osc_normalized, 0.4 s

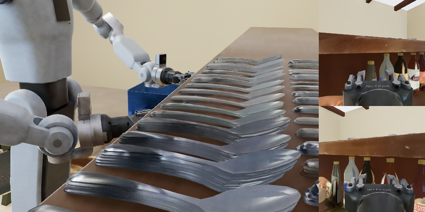R 525 -174 229, 88 48 7, 48 -88 0, 51. L 498 231 230, 85 -52 7, -52 -85 0, 51. Camera 698 -879 494, -29 91 -31, 95 31 0

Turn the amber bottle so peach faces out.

[-0.012, -0.002, -0.006, 0.000, 0.000, 0.000, -0.03, 0.000, 0.000, 0.000, 0.000, 0.000, 0.000, -0.02]
